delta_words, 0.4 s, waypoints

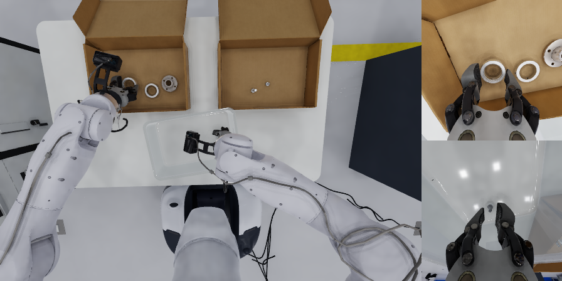R 34 679 -127, -12 99 2, 18 0 98, 22. L -274 681 56, 10 90 43, 97 0 -22, 48. Camera 710, 1 98 -19, 100 -1 0

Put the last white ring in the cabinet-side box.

R right 1 down 5 near 1 tipaway 0 close 1 L right 1 down 6 tipaway 0 close 45
